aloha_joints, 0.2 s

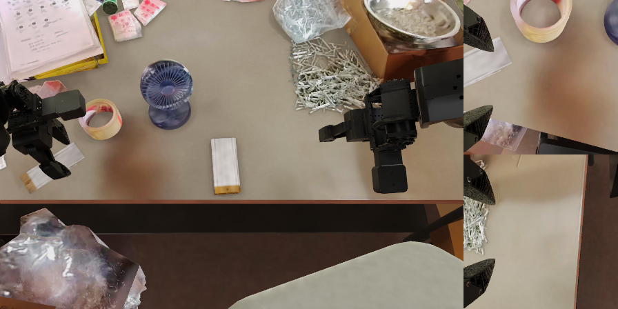R joints -87 -53 94 -99 39 -35 62, 510 -218 121, 34 0 -94, 0 100 0, 77. L joints -97 52 -122 -66 29 15 -59, 534 422 62, 4 -11 -99, -99 -16 -2, 77. Camera 135 64 815, 45 -3 -89, -8 -100 0
[-1.689, 0.913, -2.128, -1.145, 0.509, 0.267, -1.032, 0.83, -1.519, -0.928, 1.645, -1.730, 0.688, -0.615, 1.084, 0.84]

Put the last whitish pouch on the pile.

[-1.629, 0.900, -2.083, -0.968, 0.687, 0.405, -0.997, 0.84, -1.519, -0.928, 1.645, -1.730, 0.688, -0.615, 1.084, 0.84]
